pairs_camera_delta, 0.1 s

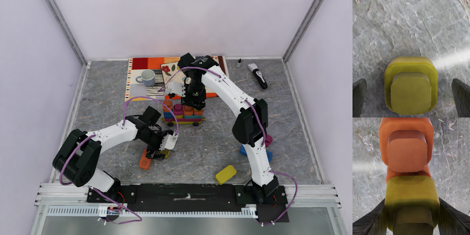R 93 -57 956, -15 46 87, 1 -88 47, 41. L -53 150 974, 63 54 56, -32 84 -44, 76. Camera 951, -3 -49 -87

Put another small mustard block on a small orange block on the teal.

R: position x=+5 y=+5 z=+7 rotation rx=-1.6 ry=+1.1 rz=+0.0 grip=-17 | L: position x=+0 y=+4 z=+3 rotation rx=-0.7 ry=-0.1 rz=+0.3 grip=+1
